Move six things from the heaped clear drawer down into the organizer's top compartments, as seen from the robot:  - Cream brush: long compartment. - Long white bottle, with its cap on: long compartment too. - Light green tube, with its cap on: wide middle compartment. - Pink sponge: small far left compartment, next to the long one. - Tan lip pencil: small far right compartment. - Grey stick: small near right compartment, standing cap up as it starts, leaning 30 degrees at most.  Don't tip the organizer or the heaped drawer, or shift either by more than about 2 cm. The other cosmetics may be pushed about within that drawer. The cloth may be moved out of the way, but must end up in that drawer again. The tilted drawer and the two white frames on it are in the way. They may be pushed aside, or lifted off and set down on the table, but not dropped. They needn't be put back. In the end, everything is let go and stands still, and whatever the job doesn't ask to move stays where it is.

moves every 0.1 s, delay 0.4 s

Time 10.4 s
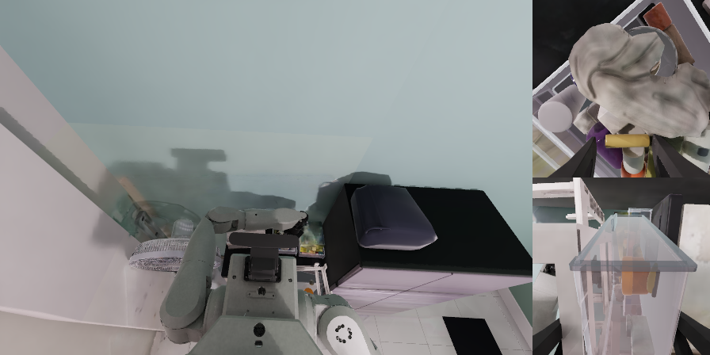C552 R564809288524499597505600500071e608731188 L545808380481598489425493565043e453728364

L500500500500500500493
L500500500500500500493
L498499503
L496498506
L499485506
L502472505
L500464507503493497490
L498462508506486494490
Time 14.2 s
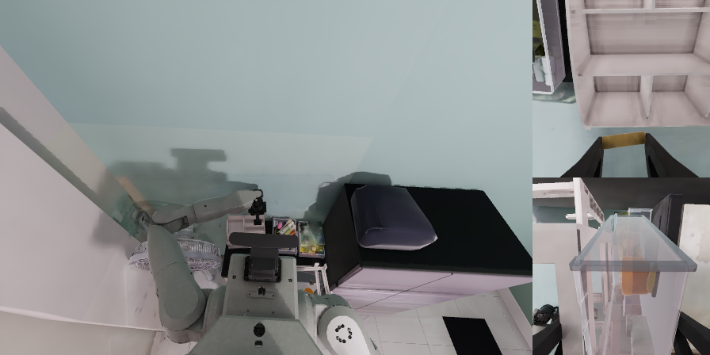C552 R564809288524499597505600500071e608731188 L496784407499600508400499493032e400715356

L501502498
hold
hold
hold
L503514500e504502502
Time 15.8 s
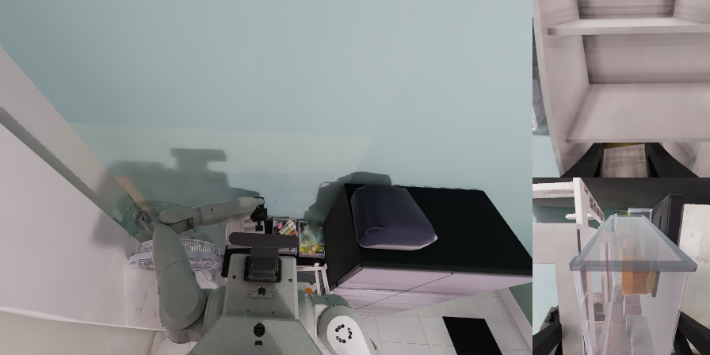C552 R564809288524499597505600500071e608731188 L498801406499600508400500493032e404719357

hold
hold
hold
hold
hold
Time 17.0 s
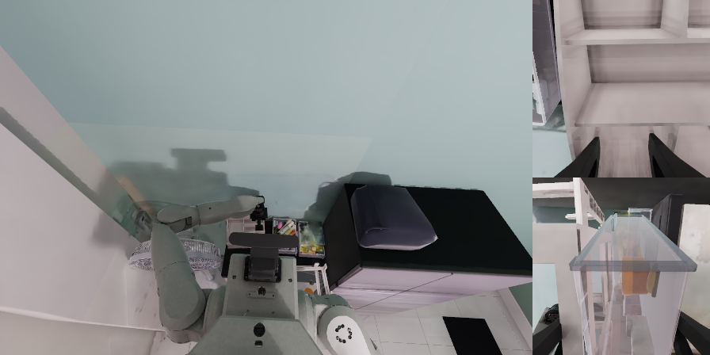C552 R564809288524498597505600500071e608731188 L498793405499600507400499494037e403717357

L524500484499512500500e513511502
L525499483499516500500e515512502
L519500487500512500500
L523504480498513501500
L527503478498516501500
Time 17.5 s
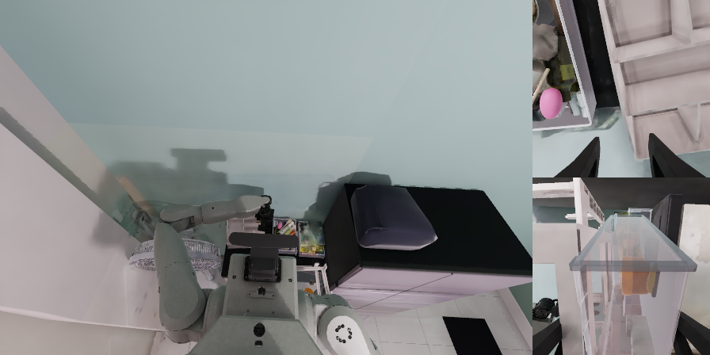C552 R564809288524498597505600500071e608731188 L507787399500600506401499516037e407717359

L521501485499512501500
L523500485499513500500
L526500482499517501500
L519501486500512501500
L524500484500513500500
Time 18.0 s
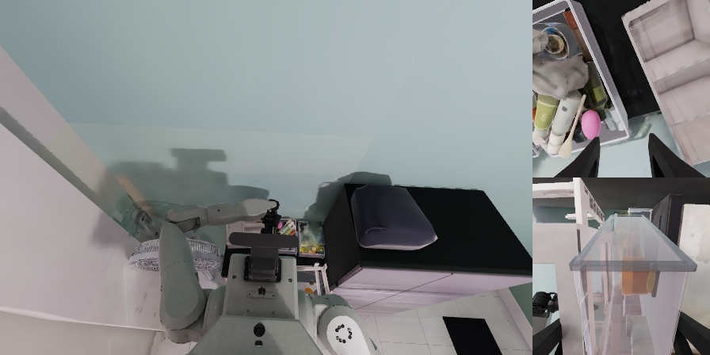C552 R564809288524498597505600500071e608731188 L515787392500600504407498536037e412720360

L527500481499517500500
L519501486499512501500
L523501484499512501500
L527500482499516501500
L519501487500512501500
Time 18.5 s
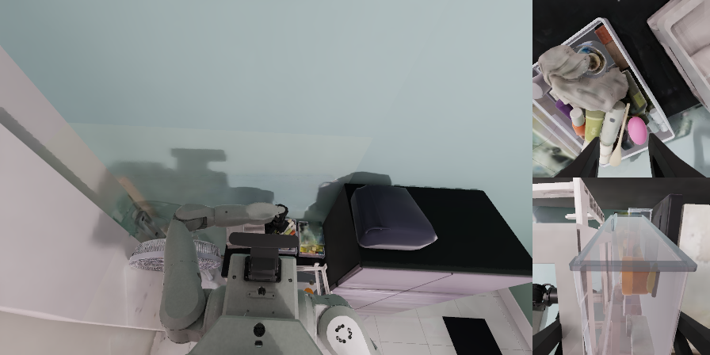C552 R564809288524498597505600500071e608731188 L527787383501600503419499558037e421721363

L524500484499513500500
L527500481499517500500
L518501487500512501500
L518504494501508501500e522478512
L519507499501506500500
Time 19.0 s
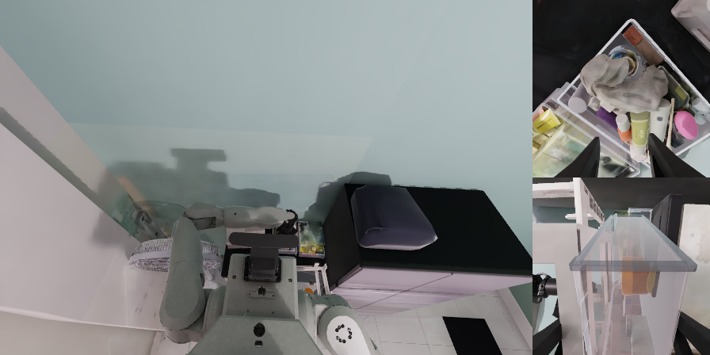C552 R564809288524498597505600500071e608731188 L538787375500600501434499575037e431721365

L514515497501505501500
L509511495501504501500
L507510496
L504510498500500500500
L502512499
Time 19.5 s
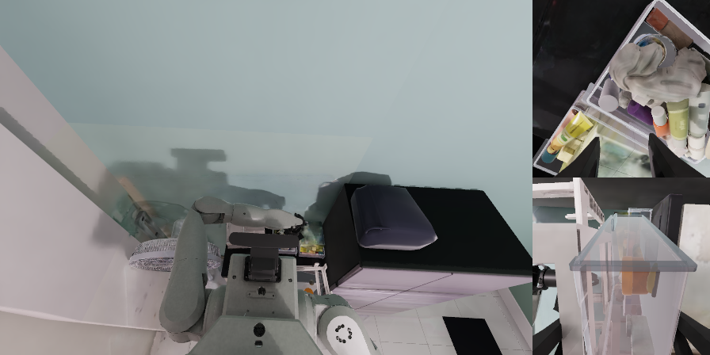C552 R564809288524498597505600500071e608731188 L546791371500600500446500584037e440714370

L502511497
L503510498
L503509498499499500500e503513495
L503509498e503513495
L502508497
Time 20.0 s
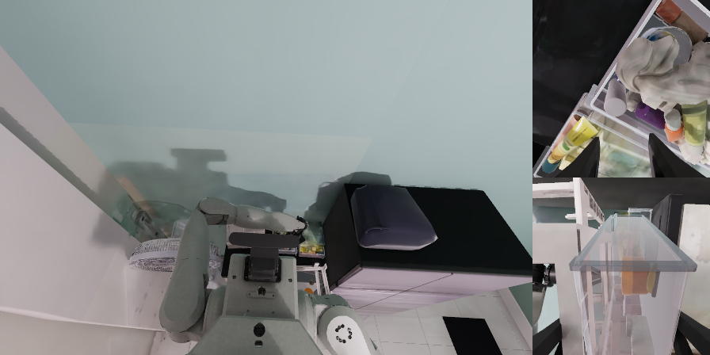C552 R564809288524498597505600500071e608731188 L549795369500600501448499585037e444716369

L501504499
hold
hold
hold
hold
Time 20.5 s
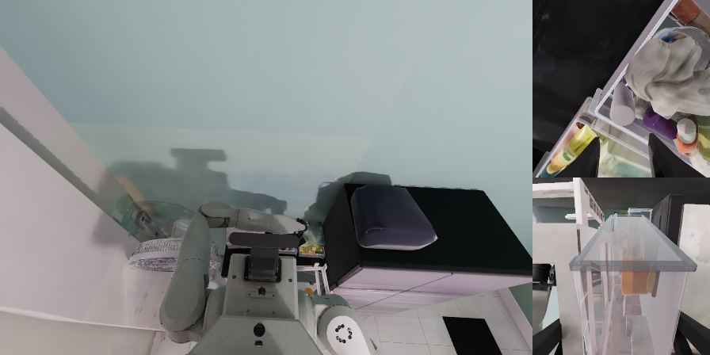C552 R564809288524498597505600500071e608731188 L550800368500600499446501584037e445720368

L502509501
L503516502
L502516501501501501500
L501516496
L502513496499500500500
L502511497
L500510498
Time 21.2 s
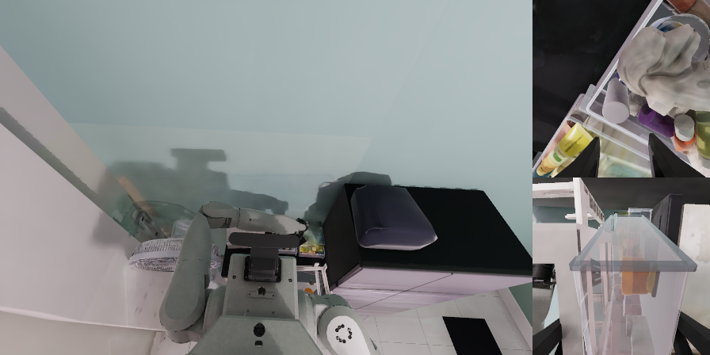C552 R564809288524498597505600500071e608731188 L551802370500600501447499585037e446721367

L500509498
L501509498
L501510498500499500500
L500508497e500510495
L500505497e500508496
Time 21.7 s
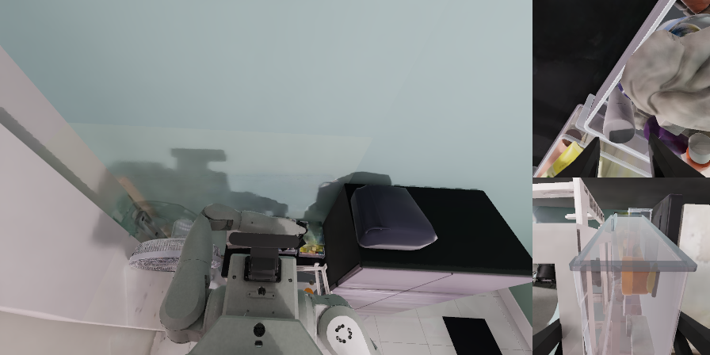C552 R564809288524498597505600500071e608731188 L551808370499600501447499585037e448724366

L500503497
hold
hold
hold
L500500501500500500475
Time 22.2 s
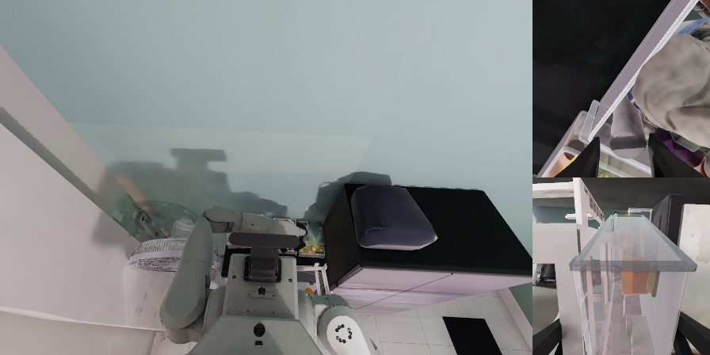C552 R564809288524498597505600500071e608731188 L552811368500600500447500585037e448727364

L500500501500500500475
L500500500500500500487
L500500500500500500487
L500500500500500500487
L497498505
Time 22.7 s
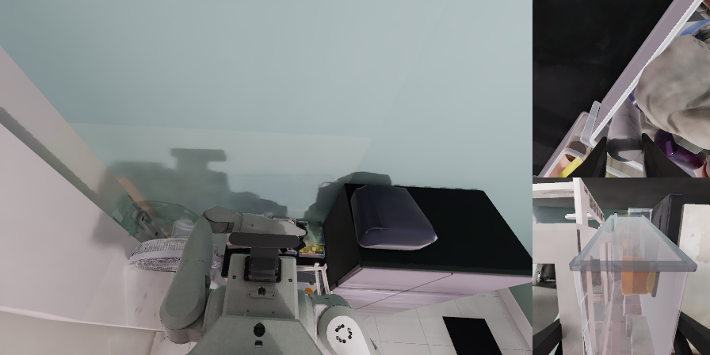C552 R564809288524498597505600500071e608731188 L552811368500600499447500585026e448727364

L495496510
L495474510
L496452508
L496438506501498498490
L496436507501497496490
L483444506501496496490
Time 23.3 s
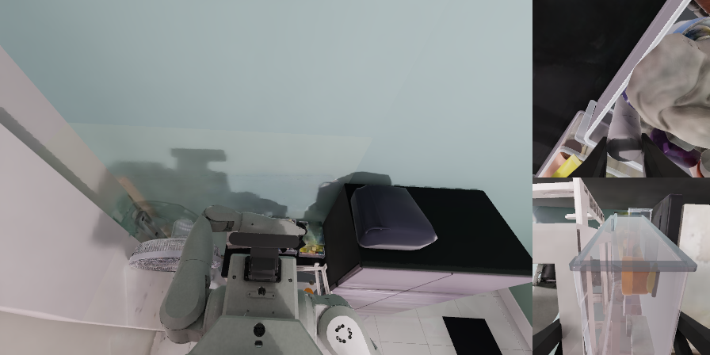C552 R564809288524498597505600500071e608731188 L551810369499600499447500585026e447724366

L472451507501495497490e461478501
L463470508501495499490e458490495
L461489505499496500490
L458500503499497502490
L474500502
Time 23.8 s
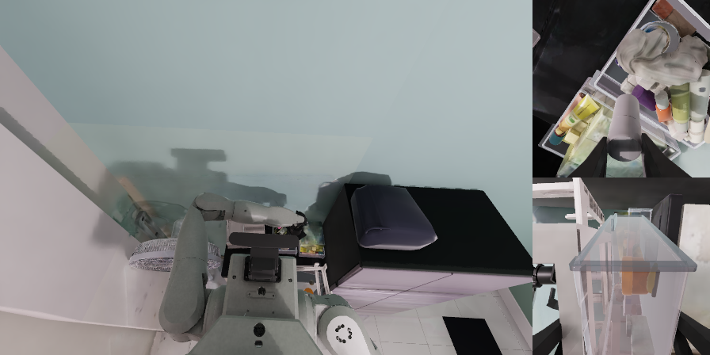C552 R564809288524498597505600500071e608731188 L547782372504600500444502582026e439708371

L475497502500498501490
L470495503500498501490e473502490
L462495503499498501490e465502486
L473499505
L473501503499497501490
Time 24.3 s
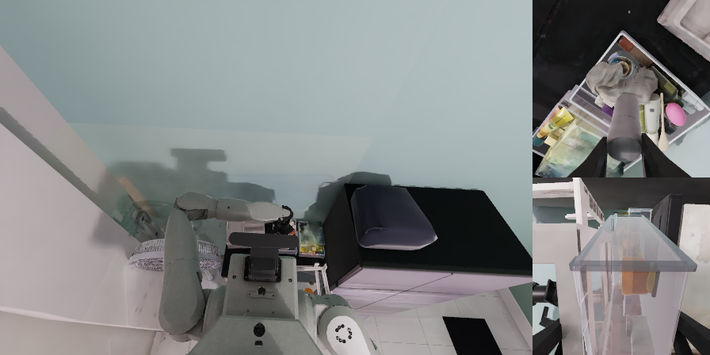C552 R564809288524498597505600500071e608731188 L532777375503600500439502579026e423705369

L471499500
L463497500499498501490
L470497507501498502490
L474493509502498501490
L475494504501499501490
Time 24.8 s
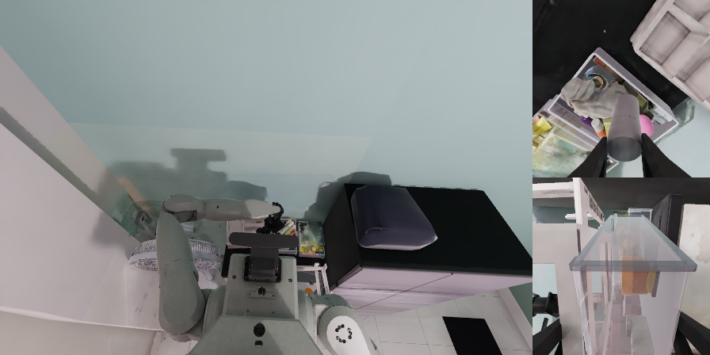C552 R564809288524498597505600500071e608731188 L518775377502600500436501577026e411704365

L473496501499498501490
L474497504
L483496504
L494502502
L501507500
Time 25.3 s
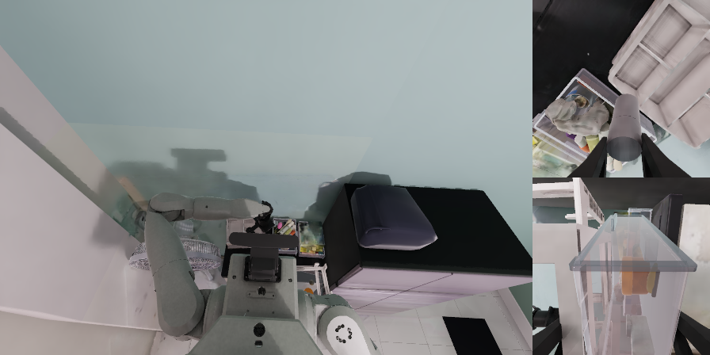C552 R564809288524498597505600500071e608731188 L504774379500600500434500575026e401696362

L503511497e501515498
L503512495e501516498
L503510496
L502509498
L503508499
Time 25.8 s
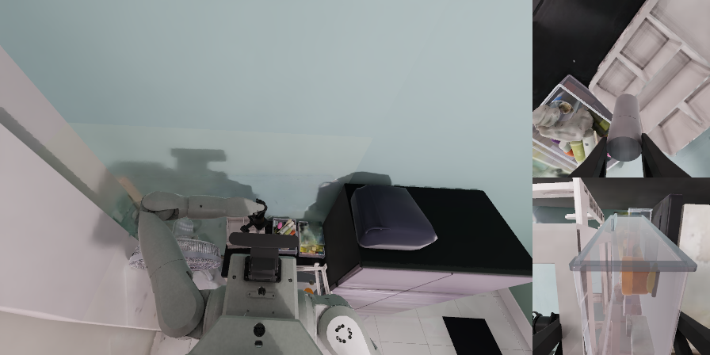C552 R564809288524498597505600500071e608731188 L498774381499600501433499574026e396692361

L503506500
L502503499
L502501498e500506498
L502500498e499505499
L502500498
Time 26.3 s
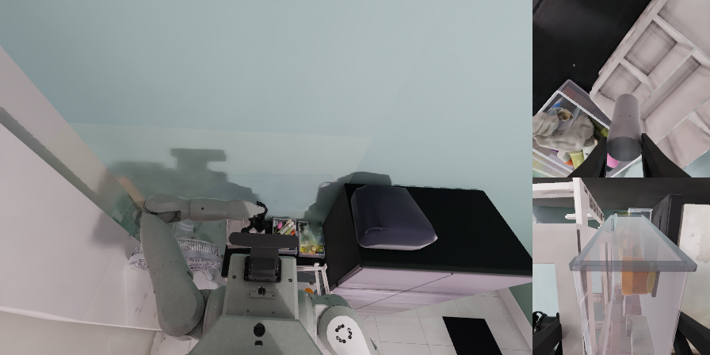C552 R564809288524498597505600500071e608731188 L499779380499600500433499574026e397696360

L501500498
hold
hold
L501511499
L501520499
